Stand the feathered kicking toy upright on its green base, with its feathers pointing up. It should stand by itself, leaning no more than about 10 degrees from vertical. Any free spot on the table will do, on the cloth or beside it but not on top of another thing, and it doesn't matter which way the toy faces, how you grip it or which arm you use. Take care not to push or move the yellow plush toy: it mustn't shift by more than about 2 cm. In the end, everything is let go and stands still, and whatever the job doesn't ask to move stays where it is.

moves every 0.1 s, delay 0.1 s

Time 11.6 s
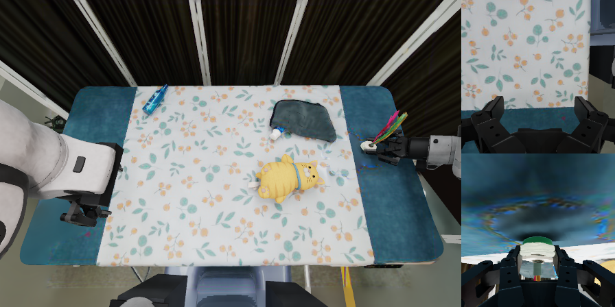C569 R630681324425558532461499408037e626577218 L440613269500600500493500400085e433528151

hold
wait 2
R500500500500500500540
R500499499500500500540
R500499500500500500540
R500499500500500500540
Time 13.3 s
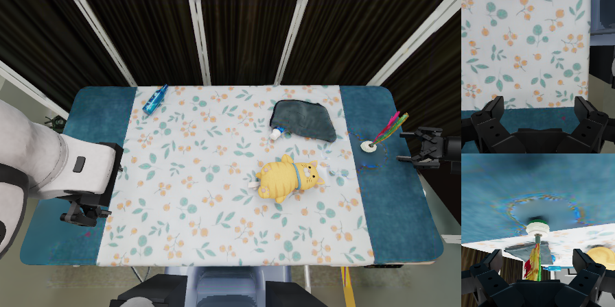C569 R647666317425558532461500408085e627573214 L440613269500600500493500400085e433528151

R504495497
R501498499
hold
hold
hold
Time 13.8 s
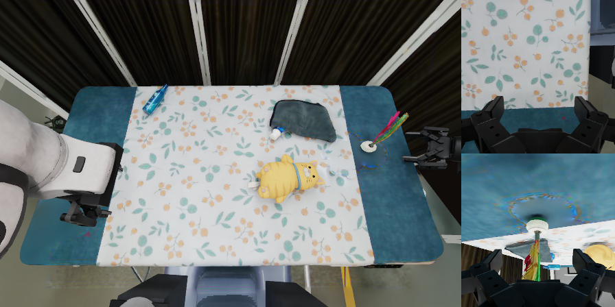C569 R648664317425558532461500408085e627573214 L440613269500600500493500400085e433528151

hold
hold
hold
hold
hold
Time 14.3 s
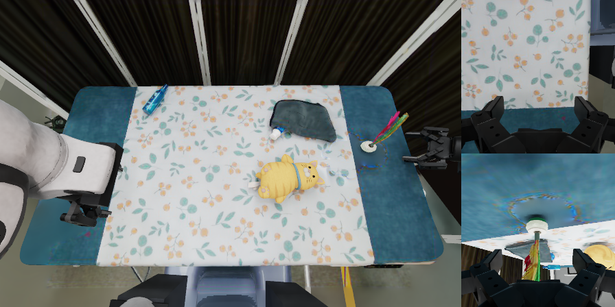C569 R648664317425558532461499408085e627573214 L440613269500600500493500400085e433528151

hold
hold
hold
hold
hold
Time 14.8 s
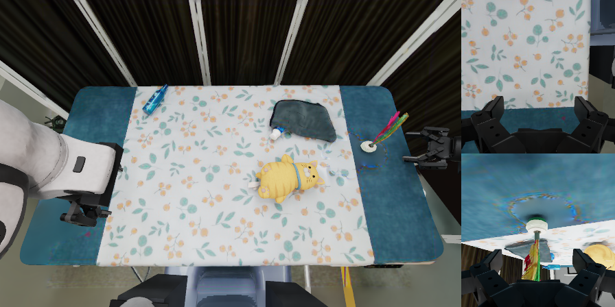C569 R648664317425558532461499408085e627573214 L440613269500600500493500400085e433528151

done
